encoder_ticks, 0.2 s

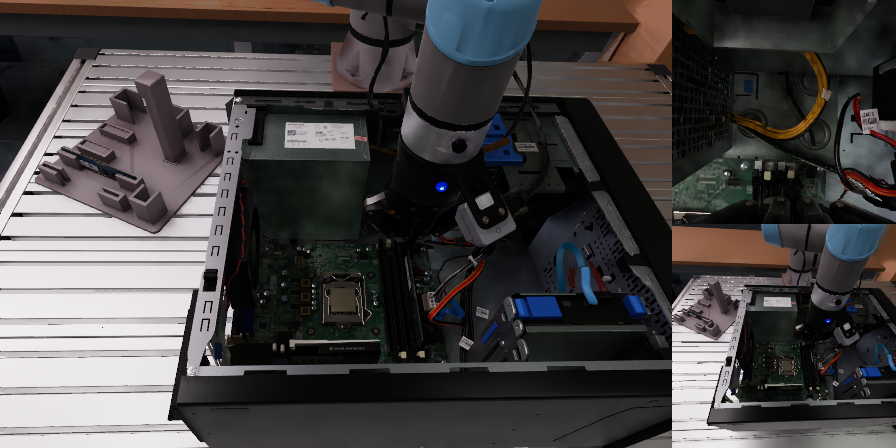R joints 71 -85 131 -135 -90 -20, 427 -6 48, 0 0 -100, 0 100 0, 4. Camera 742 -130 493, -61 6 -79, 4 100 5
2857,1077,3538,516,1022,1825,4

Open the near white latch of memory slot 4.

2858,1079,3531,520,1022,1832,19
